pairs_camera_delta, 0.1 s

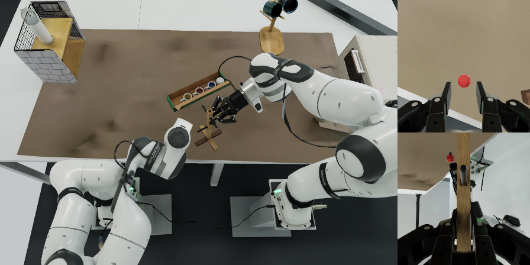R 49 -51 994, -80 57 20, 48 80 -36, 19. L -114 54 1095, -14 11 98, 94 -30 17, 37. Camera 1079, 0 -40 -92

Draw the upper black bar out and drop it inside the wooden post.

R: position x=+2 y=+1 z=+3 rotation rx=+0.5 ry=+0.5 rz=-0.4 grip=-18 | L: position x=+14 y=+4 z=-28 rotation rx=-1.6 ry=+0.4 rz=+13.5 grip=-1
